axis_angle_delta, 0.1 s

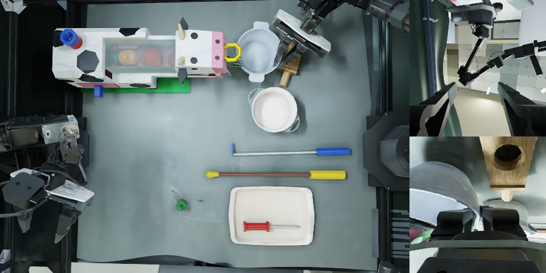R 222 -141 60, -53 47 -71, -52 -84 -17, 3. L -159 355 257, -93 34 -16, -34 -94 -3, 58. Camera 9 3 859, 3 5 -100, 0 -100 -5

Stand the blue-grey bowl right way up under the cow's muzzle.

right position: -1.7 3.5 -1.0; rotation: -0.06 1.00 -0.02 1.3; gripper: 0.0
left position: 0.0 0.0 0.0; rotation: -0.87 -0.28 -0.39 0.1; gripper: 5.9
